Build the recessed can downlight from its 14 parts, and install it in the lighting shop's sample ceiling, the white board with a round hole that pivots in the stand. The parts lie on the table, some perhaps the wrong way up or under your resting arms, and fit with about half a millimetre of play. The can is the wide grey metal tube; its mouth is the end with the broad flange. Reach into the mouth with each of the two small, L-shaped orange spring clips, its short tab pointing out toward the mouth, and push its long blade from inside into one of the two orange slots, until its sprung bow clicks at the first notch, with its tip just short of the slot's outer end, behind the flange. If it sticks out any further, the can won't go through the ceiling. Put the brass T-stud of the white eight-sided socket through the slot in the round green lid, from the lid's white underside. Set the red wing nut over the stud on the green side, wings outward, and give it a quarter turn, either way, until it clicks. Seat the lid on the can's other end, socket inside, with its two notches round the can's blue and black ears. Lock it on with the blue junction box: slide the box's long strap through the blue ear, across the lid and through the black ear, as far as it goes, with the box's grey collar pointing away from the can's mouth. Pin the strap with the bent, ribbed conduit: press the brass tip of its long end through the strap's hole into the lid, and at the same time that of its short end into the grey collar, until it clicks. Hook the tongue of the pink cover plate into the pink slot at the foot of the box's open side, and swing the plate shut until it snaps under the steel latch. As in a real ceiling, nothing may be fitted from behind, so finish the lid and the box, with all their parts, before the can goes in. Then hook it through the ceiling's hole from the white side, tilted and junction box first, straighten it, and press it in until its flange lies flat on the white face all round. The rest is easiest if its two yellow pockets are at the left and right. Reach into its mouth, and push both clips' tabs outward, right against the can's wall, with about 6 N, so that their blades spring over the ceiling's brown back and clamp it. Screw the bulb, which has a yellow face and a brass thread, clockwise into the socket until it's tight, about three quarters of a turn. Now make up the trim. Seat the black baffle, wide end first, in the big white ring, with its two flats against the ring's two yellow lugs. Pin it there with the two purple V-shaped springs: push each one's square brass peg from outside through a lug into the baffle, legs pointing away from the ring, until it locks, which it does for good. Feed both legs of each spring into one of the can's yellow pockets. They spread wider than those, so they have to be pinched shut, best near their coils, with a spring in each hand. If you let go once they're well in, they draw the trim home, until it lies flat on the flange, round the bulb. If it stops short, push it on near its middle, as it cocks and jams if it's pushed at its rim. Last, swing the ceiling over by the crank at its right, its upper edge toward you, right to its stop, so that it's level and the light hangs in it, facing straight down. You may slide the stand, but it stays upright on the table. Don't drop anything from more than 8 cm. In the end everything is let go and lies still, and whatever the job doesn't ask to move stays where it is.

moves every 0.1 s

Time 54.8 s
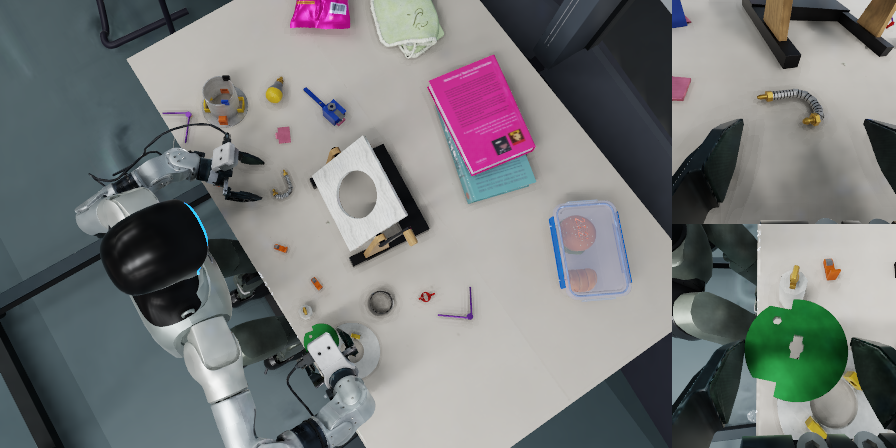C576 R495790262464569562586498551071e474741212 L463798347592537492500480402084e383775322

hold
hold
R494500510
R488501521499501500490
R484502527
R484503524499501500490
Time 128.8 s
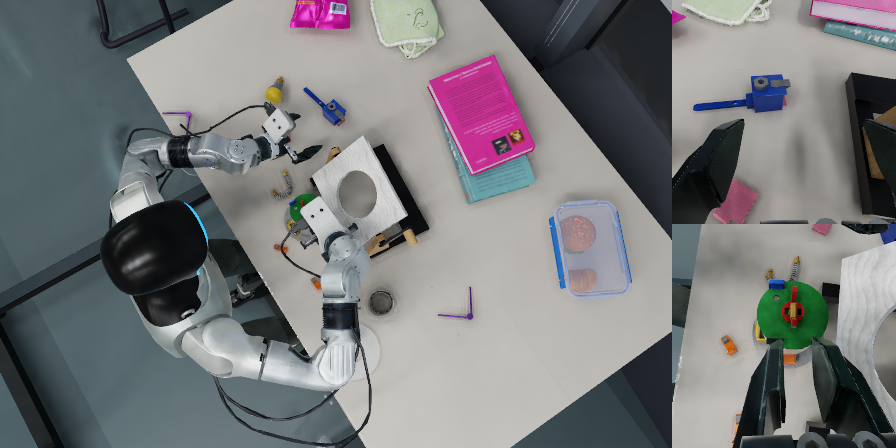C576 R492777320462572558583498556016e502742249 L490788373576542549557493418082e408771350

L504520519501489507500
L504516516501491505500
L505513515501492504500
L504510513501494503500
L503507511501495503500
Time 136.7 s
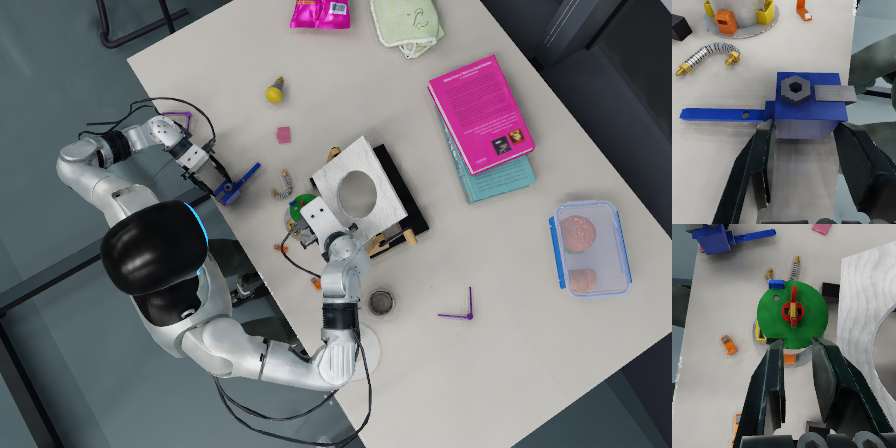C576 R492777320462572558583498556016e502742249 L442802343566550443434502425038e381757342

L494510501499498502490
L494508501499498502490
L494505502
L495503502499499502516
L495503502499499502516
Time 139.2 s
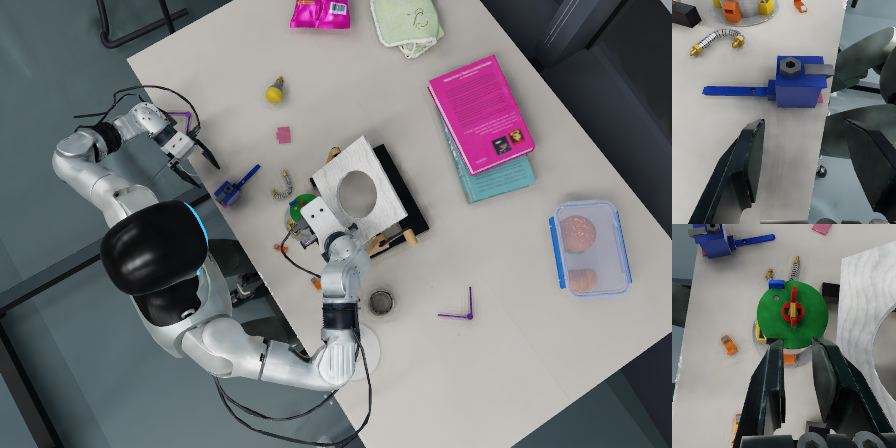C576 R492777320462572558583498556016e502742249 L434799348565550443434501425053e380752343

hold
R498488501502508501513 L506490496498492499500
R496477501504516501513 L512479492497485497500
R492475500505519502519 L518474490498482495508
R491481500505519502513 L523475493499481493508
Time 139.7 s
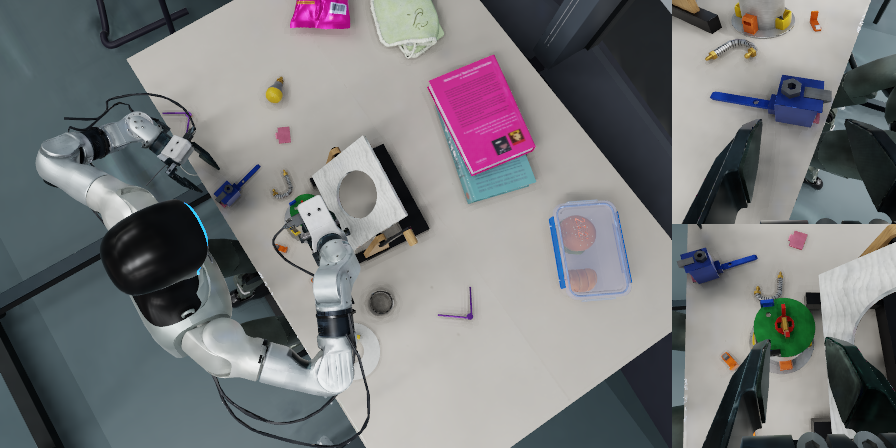C576 R491770321473568568592496540037e502741247 L436794346575548454449498414058e375745339

R492489500505520502519 L522479493500480494508
R492493499505520501514 L519482493499480495505
R492499499505520502520 L516486492499481496507
R490503499505520502514 L513489492500481497505
R491509500506520502520 L510492491500481498506
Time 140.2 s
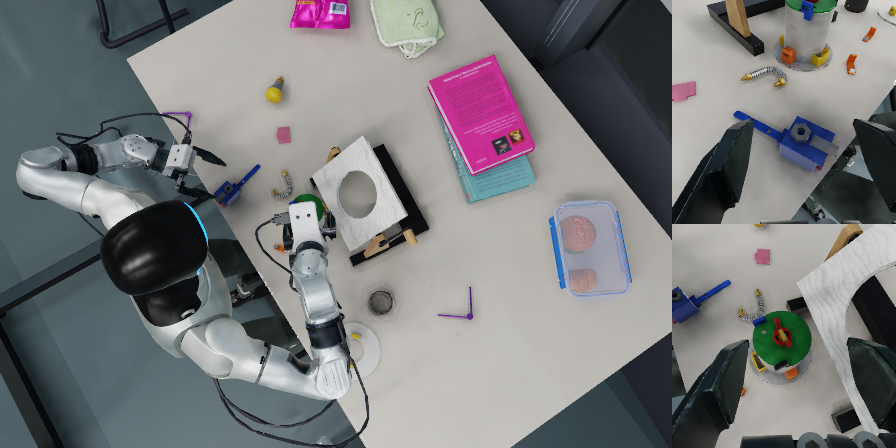C576 R489769321497562578600495508069e501746245 L442788343589542481480498402069e371740332

R491512501506520502514e494526501 L509493490500481498500
R492519501506520502511 L507496490500481499506
R492523500506520502505 L505499489499482500500
R493529499506521501500 L503501490499482501506
R494532500506521500500 L502502490499481501500
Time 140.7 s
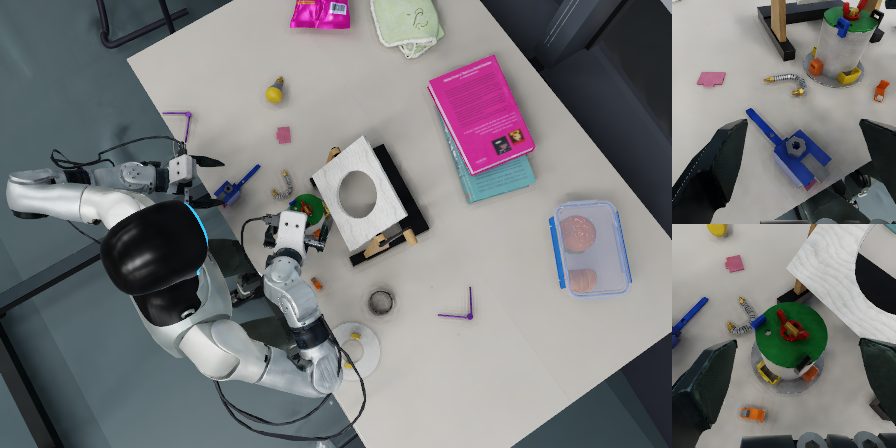C576 R486779322521555581597499476083e495760246 L445787342591541511513498401079e368740323

R494536500506519499500 L501503490499483501500
R495536500505517498500 L501503490499486501500
R496534499505514498500 L501503491499489501500
R496520500503508498500 L501501492500494500500
R495508500502502498500 L500502492499491501500
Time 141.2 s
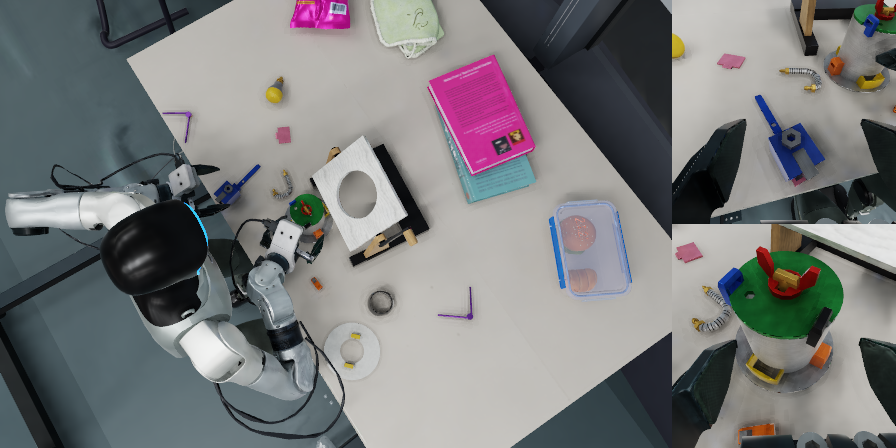C576 R486792321540550577589499454083e484774244 L444789341586543529534497406080e367743315

R493501501 L499503493499486501500e500507486
R492501500 L498506493499482502500e501511482
R492502500 L497507492499482502500
R492501500 L496509493499482503500
R493500500 L496509493498484503500
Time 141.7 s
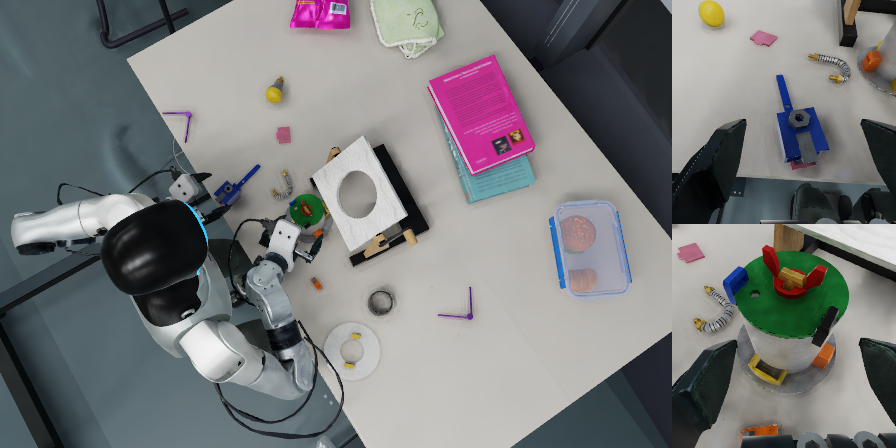C576 R485793322540549577589499454083e483774244 L441793341572546552560498420080e368748307

R495500500 L498506493499489502500
R497500500 L499504493499492501500
L500504494499494501500
L499505495499494501500
L499505495500494501500
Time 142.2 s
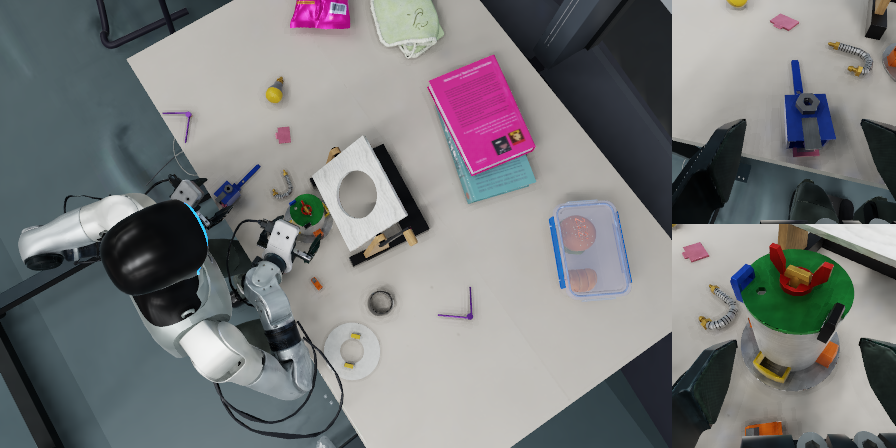C576 R485793321540549577589499455083e483774244 L439797340562549561571499429080e370752301

L499505495500493501500
L500503495500495501500e503505497
L502500495e500502501
L503498495
L502498496
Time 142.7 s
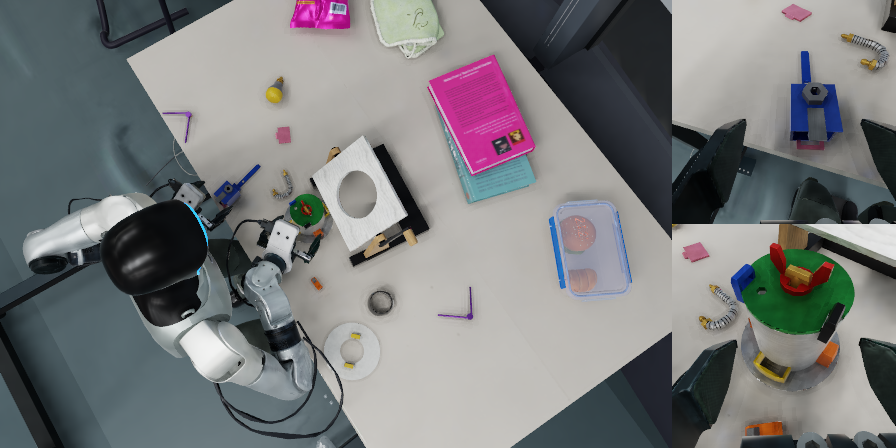C576 R484793321539549577589499455083e483774244 L438799340557550565575501434080e371754300

L503497496
L503497496
L503496497
L502497499
L501498499
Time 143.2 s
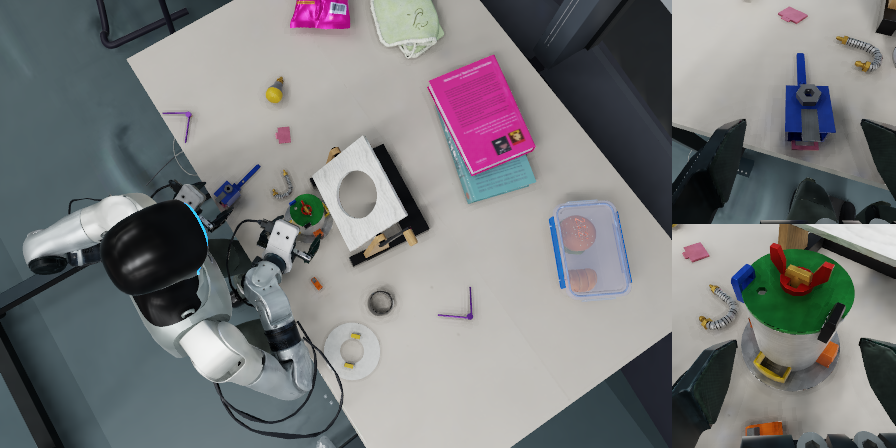C576 R484793321539549577589499455083e483774244 L439798339558549565575500433080e371754300

hold
hold
hold
hold
R503504507 L506505505
R505507513 L511509508
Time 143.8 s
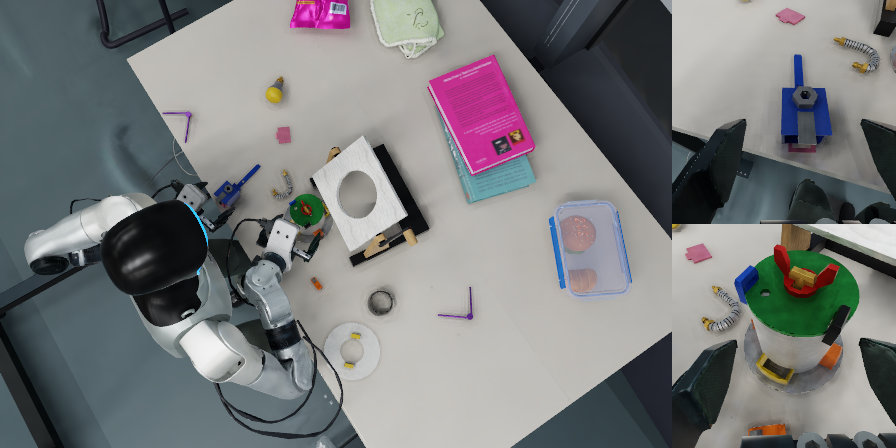C576 R484793323539549578589500455083e483775245 L441798340559549565574500433080e372756300

R507508513 L510510508
R508508510 L505512508498500502470
R507507509 L504510508498500502470
R507506509 L504509508499500501484
R506505507 L504508507
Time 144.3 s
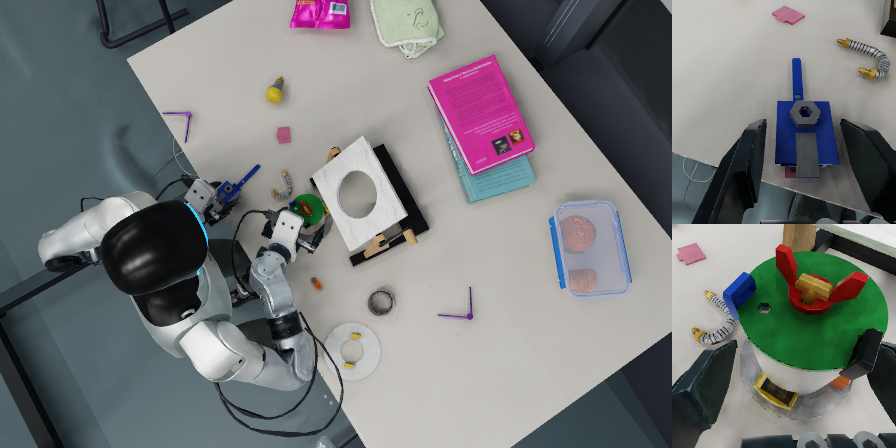C576 R486796327539550578589500455083e483776248 L444801343559549564574500433051e374762302

R506504506500500499500 L504507507
R505502504 L502505505
R505502505 L502505504
R505502506 L503505505
R505502506 L503505505
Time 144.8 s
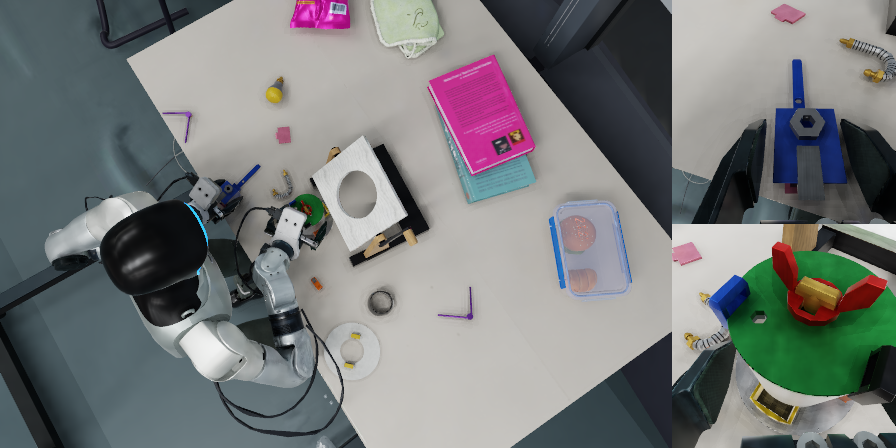C576 R488798329539549578590500456083e483776250 L446803345559550564574500433051e375765303

R504501503 L501504504e501504508
R503500502 L500502502e500502507
R503499501
R502499501
R502499501500500499476 L501501501499499499472
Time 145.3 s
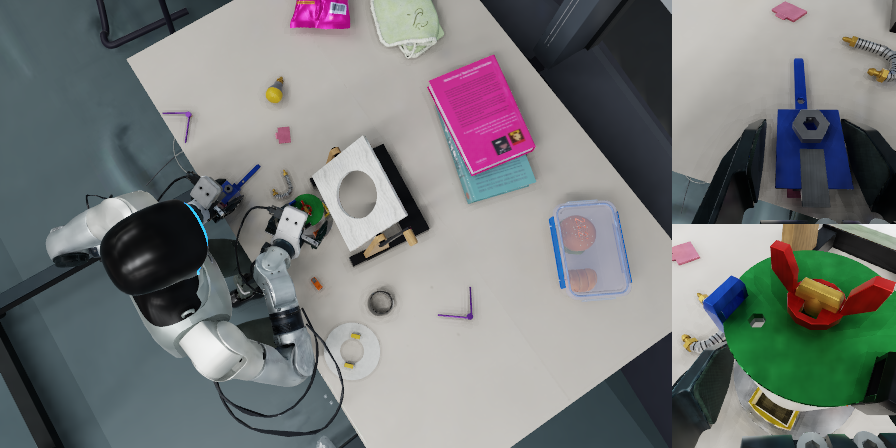C576 R488798330539549578590500455077e483776250 L446803345558550564574500433044e376766305

R502499501500500499476 L500501501500499500472
R502499501500500500487 L500501501500499500486
R502499500500500500488 L500500501500500500487
R501500500500500500488 L500500500500500500487
R501499500500500500488 L500500500500500500487
hold
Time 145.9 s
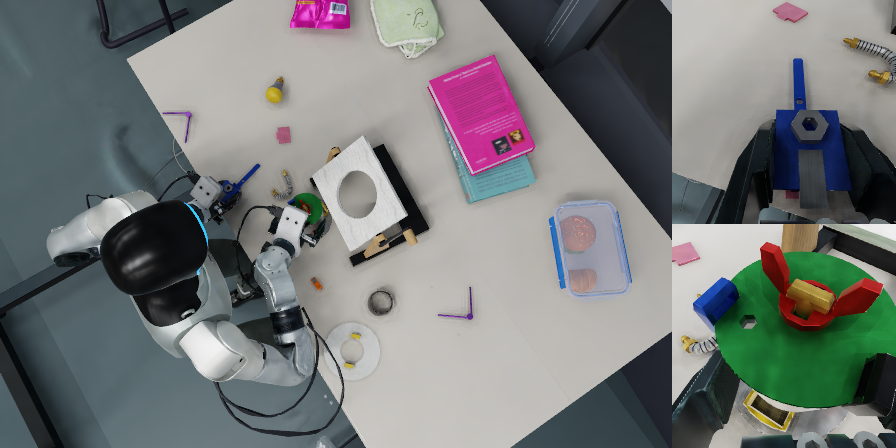C576 R488798330538550578590500456071e483776251 L446803345558550564574500433036e376766305

hold
hold
hold
L501488500499503499490
L502475500498506499490
L504474502498513496490
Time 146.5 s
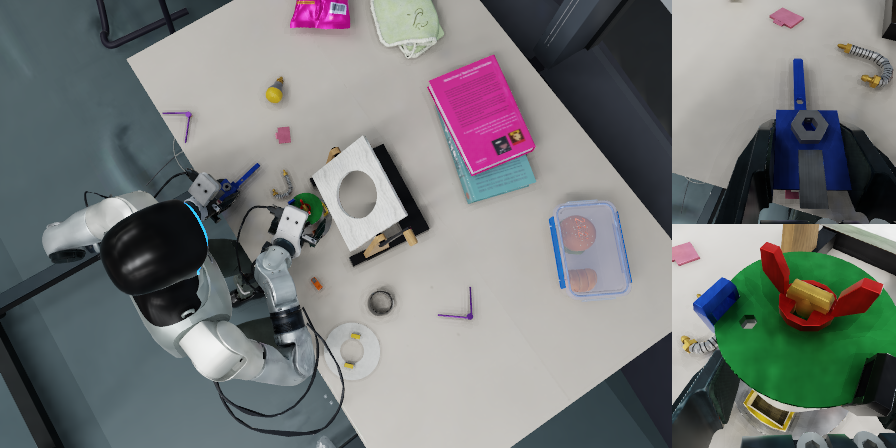C576 R488798330538550578590500456071e483776251 L446800345561551560571499429036e374763308

L506482502497517494490
L506489504497519493490
L507490506497519492490
L506492506497520493490e495481531
L506491507498520494490e497482531
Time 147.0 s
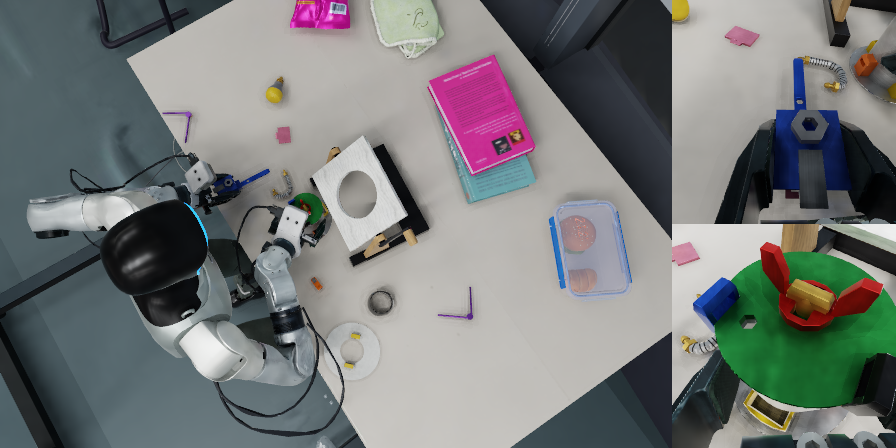C576 R488798330538550578590500456071e483776251 L449796345581548534544489411036e370755318

L506490507498520494490
L506490508498519494490
L506491509499520495490
L507490509499520495490
L507490510500520495490
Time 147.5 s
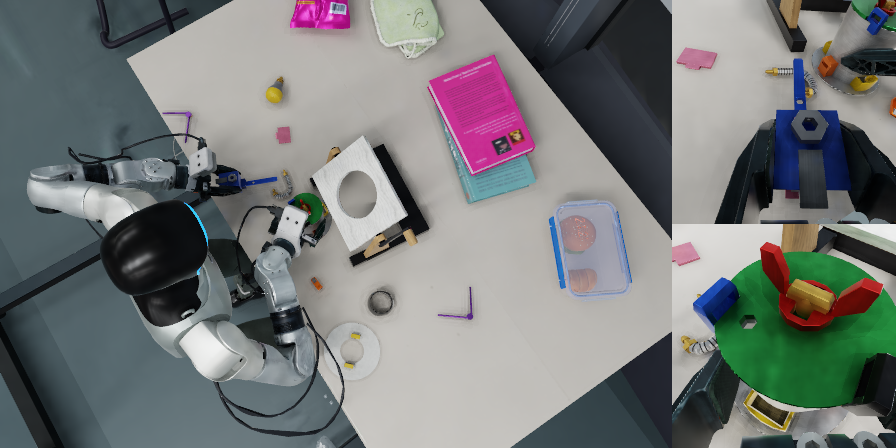C576 R488798330538550578590500456071e483776251 L452794345590544502511482402036e371750330

L507490510500520496490
L506489510500520496490
L506489510501520497490
L507489511501520497490
L508488512502520497490
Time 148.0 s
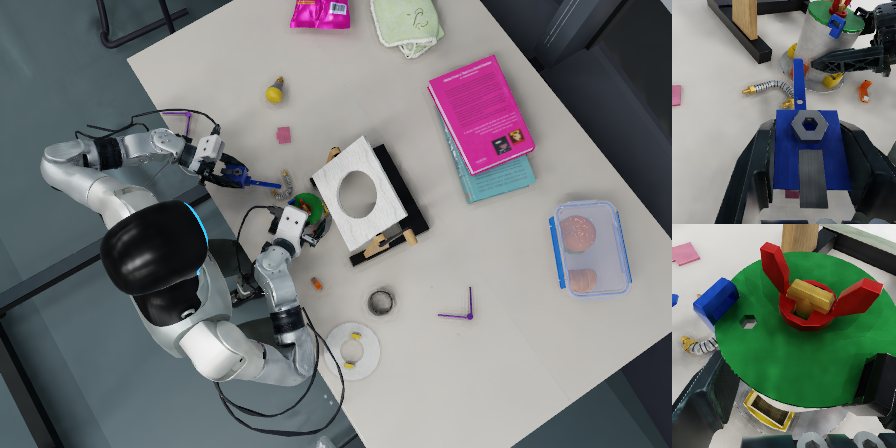C576 R488798330538550578590500456071e483776251 L455791346587540471477481405036e377750340

L508489511502520497490
L507490510502520498490
L508490511503520499490
L508489511504520499490
L508489512505520499490
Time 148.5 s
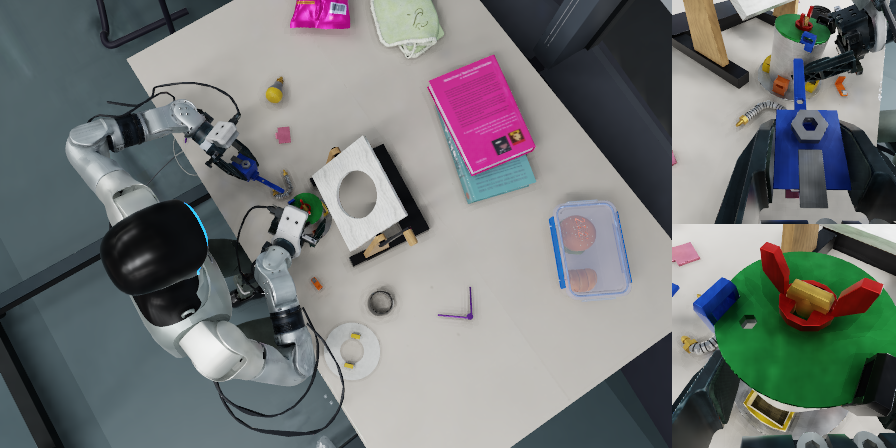C576 R488798330538550578590500456071e483776251 L459787348573539444445484418036e388752350

L507491512507520500490
L508490513509519500490
L509490513510518500490
L510489514511517499490
L511490513512516498490
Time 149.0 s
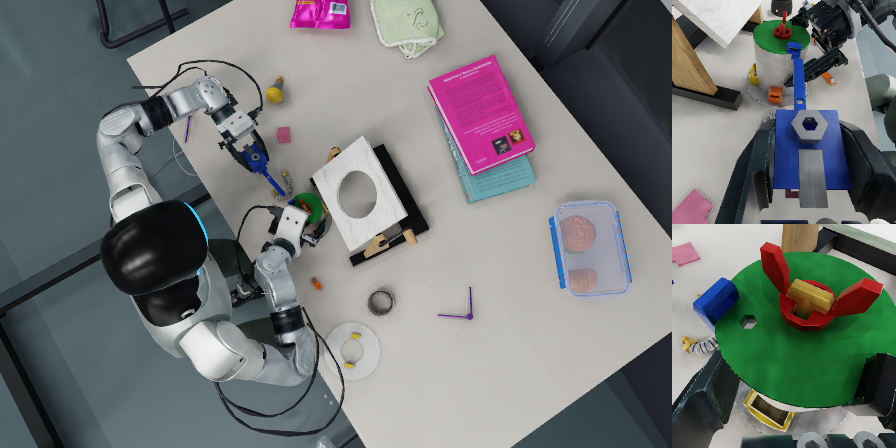C576 R488798330538550578590500456071e483776251 L464783350553545428421493438036e400754357

L508494509509510498490
L506497505505503498490
L506497502503500498490e502491503
L509494501503499497490e502490504
L510493499502499496490
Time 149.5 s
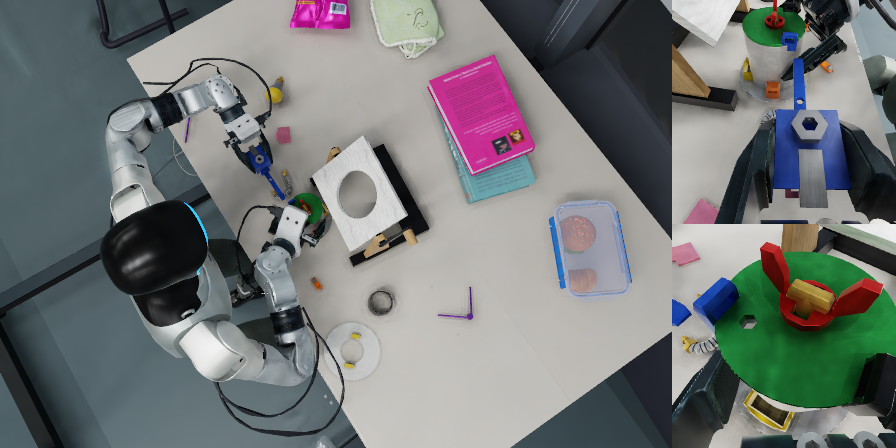C576 R488798330538550578590500456071e483776251 L465785349546551427417495445036e404754358

L509491501501499495490
L508489504501499495490
L507488506501499495490
L507488507502498495490
L507488508502498496490
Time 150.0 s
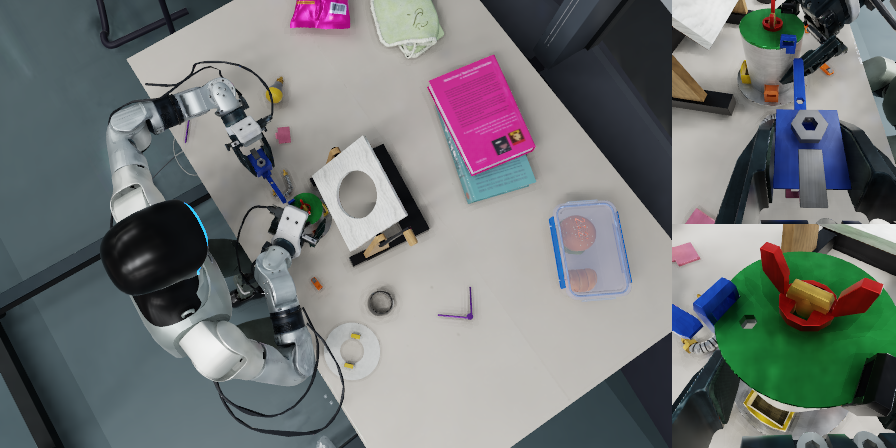C576 R488798330538550578590500456071e483776251 L466786348545550426417495445036e404754358

L506488507502498496490
L505490506501498496490
L503494505501498497490
L502497503
hold
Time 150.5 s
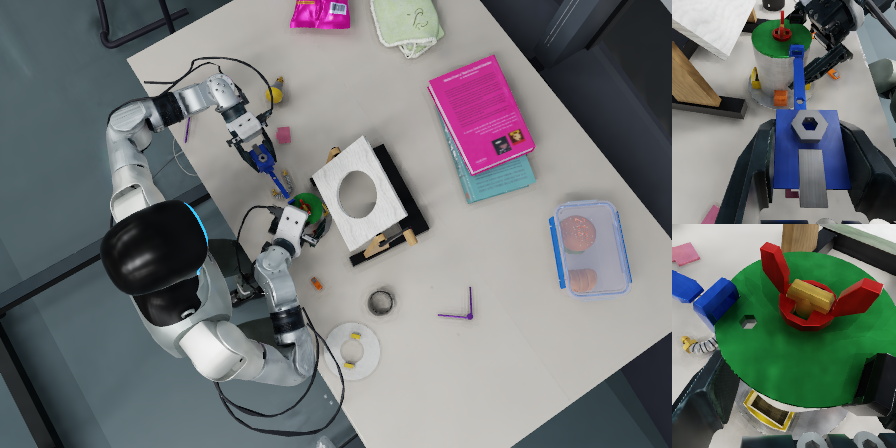C576 R488798330538550578590500456071e483776251 L467783349548549428417499444036e404753359

hold
hold
L501499498502500501490
L503498496503500501490
L503498494503501501490
L502499495
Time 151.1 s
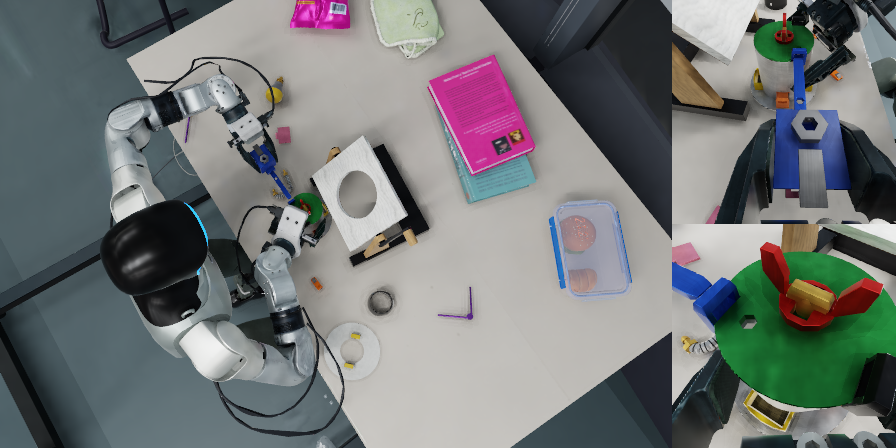C576 R488798330538550578590500456071e483776251 L468782349549551429418500443036e404752359

L500500497
hold
hold
hold
hold
hold
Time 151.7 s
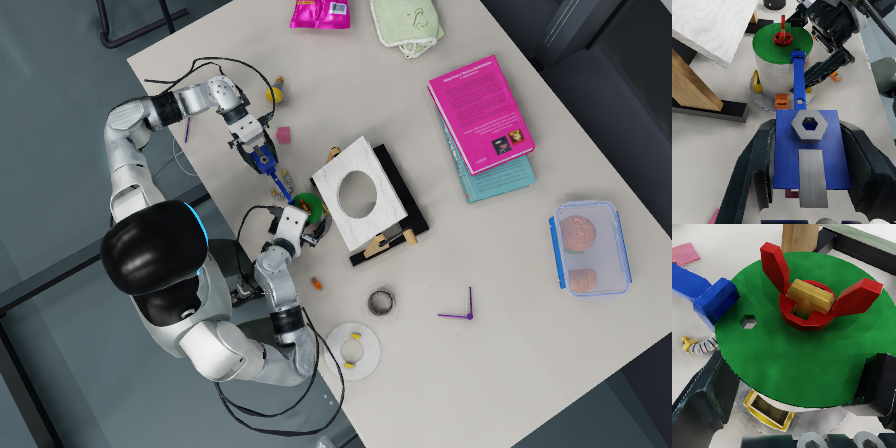C576 R488798330538550578590500456071e483776251 L468782348548552429417500444036e404752359

hold
hold
L500502500
L500502500
hold
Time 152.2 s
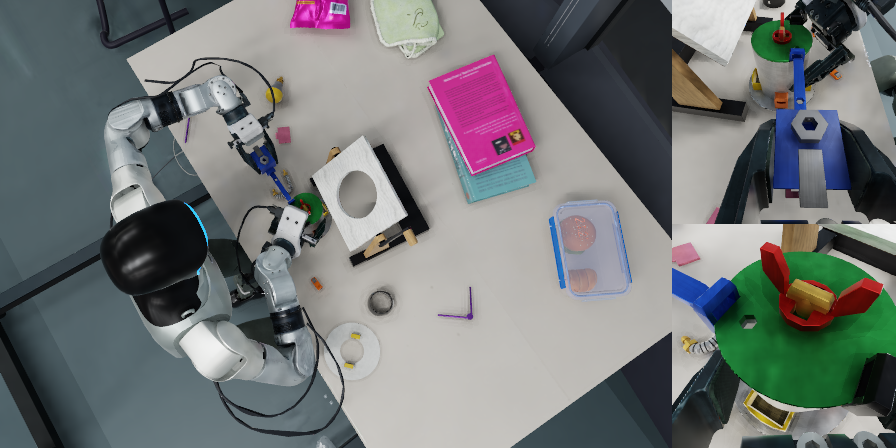C576 R488798330538550578590500456071e483775251 L468782348548552430417500444036e404752359

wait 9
L502500498
L503500496
L504500494
L504500492
L503500494
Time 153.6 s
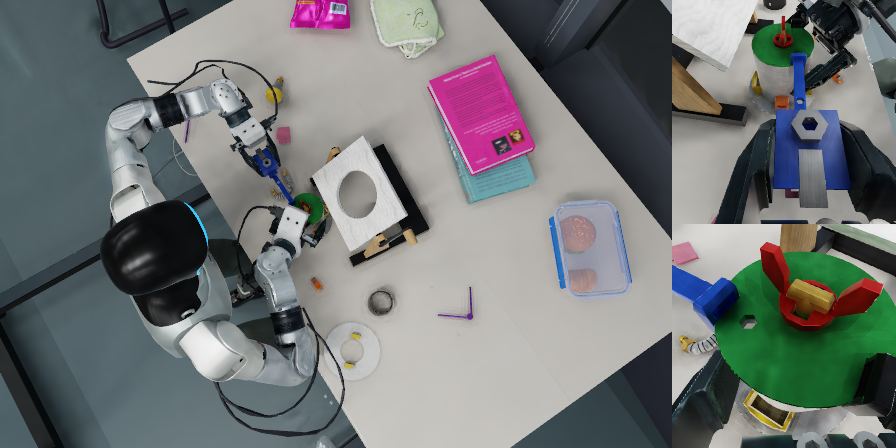C576 R488798330539550578590500456071e483775251 L469782347548552430417500444036e404752359

L501500497
hold
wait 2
L503500494
L507500489
L509500486
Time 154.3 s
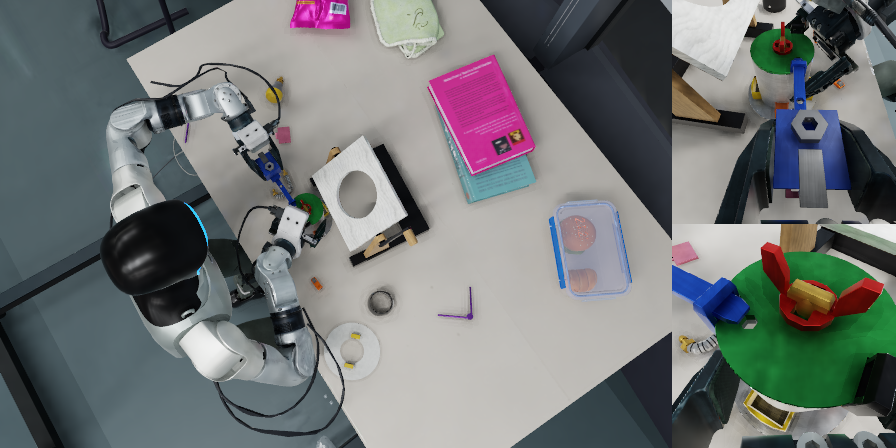C576 R488798330539550578590500456071e483775251 L471782344548552430417500444036e405752359

L509501486
L508501487499501500490
L507501487
R496501502 L506501487
R493501503 L503501488
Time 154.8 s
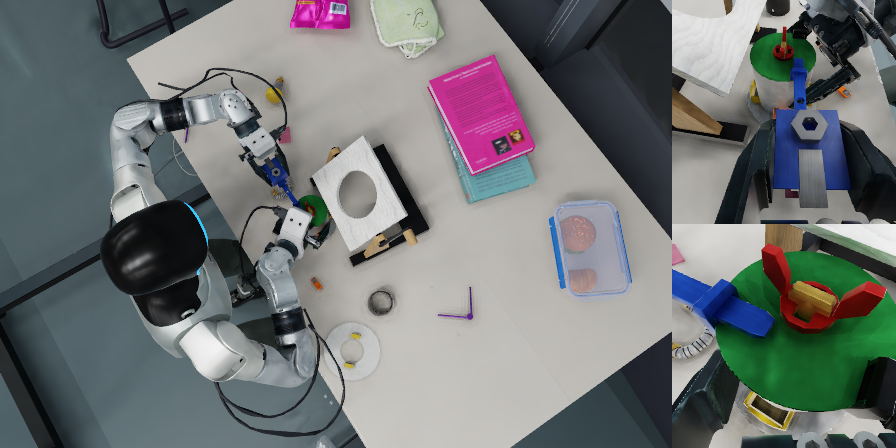C576 R491798329542549576588498452071e484775250 L474782342549553431418501443036e406753359

R491501504501497501490 L503502487
R490501504500496501490 L504502485498502499490
R490501504500495501490 L504502483498502499490
R488501505500495502490 L504502483498503500490
R490501503500496502490 L502501489
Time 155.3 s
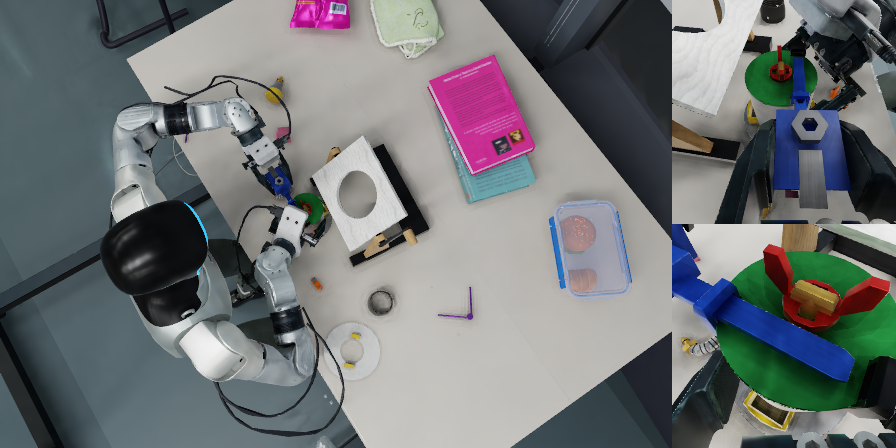C576 R488798330538549578590500456071e483776251 L476783337548552429417500444036e407754359

L501501497
R502501498
R502501499
hold
L500500500501499500490
L499500500503499500490
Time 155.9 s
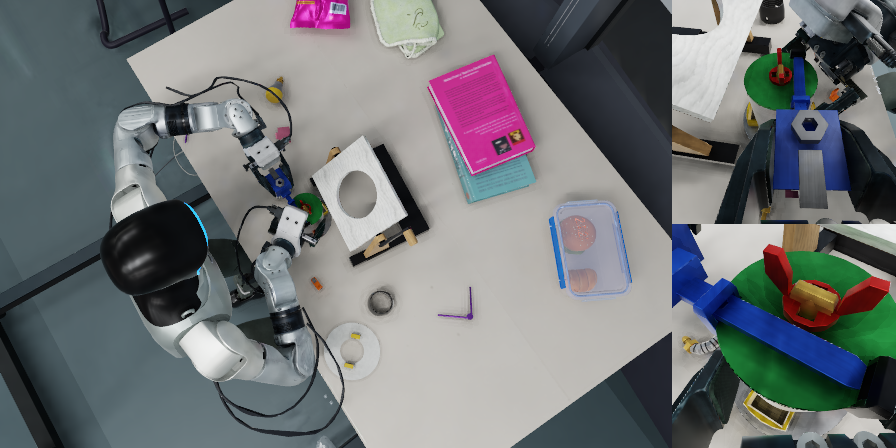C576 R488798330538549578590500456071e483776251 L476783336548552429417500444036e408754359

hold
hold
hold
hold
hold
hold
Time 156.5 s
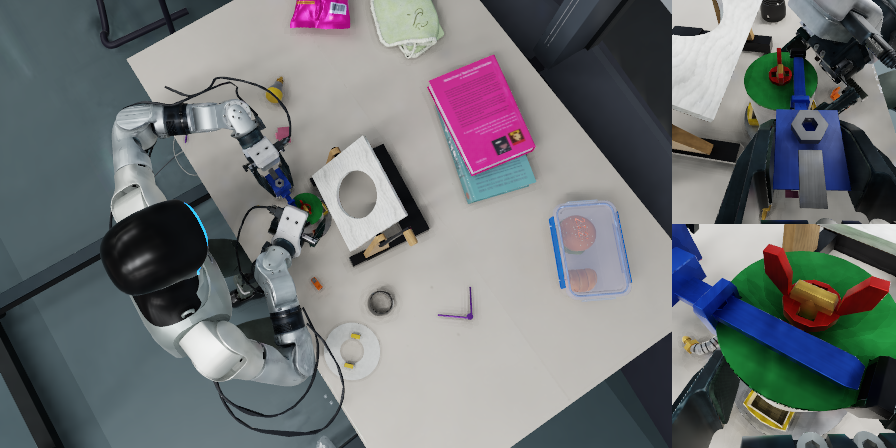C576 R488798330538549578590500456071e483775251 L476782336549553431417502444036e407753359

L499500501
L499500501500500501490
hold
hold
L502501498
L504501496
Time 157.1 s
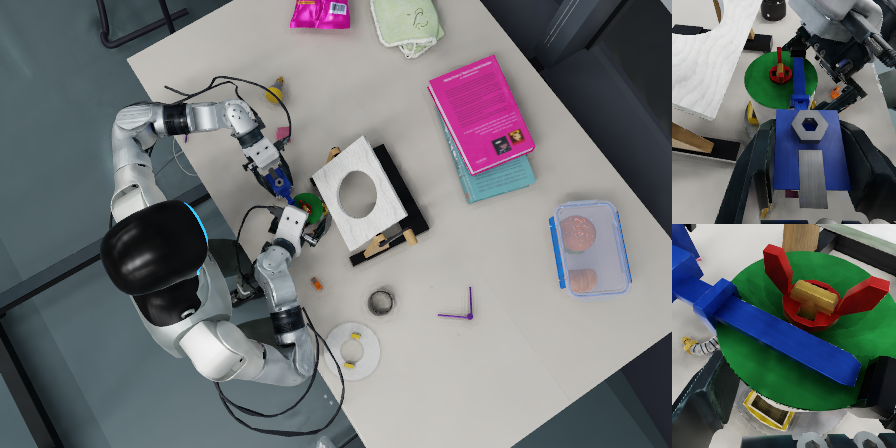C576 R488798330538549578590500456071e483775251 L476782336548554431418501443036e407753359

L505501493
L505501491
L503501493
L503501493
L504501492
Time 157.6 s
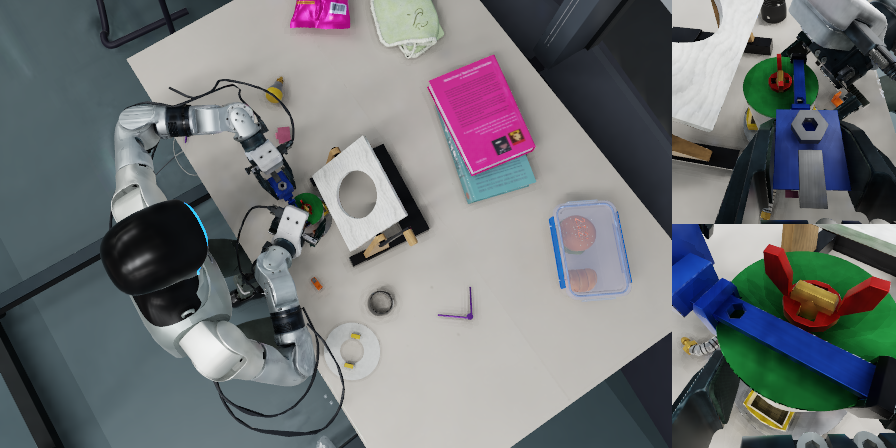C576 R488798330538549578590500456071e483775251 L478782334548554431418501443036e408754360

L504501493
L503501493
R498501500 L502502494
R498501500 L502501494
R498501500 L502501494
R498501500 L502501494
R498501500 L501501494
R498501500 L501501494
R498501500 L501501494
R498501500 L501501495
R498501500 L501501495
L501501495
L501501495
L501501495
L503502493
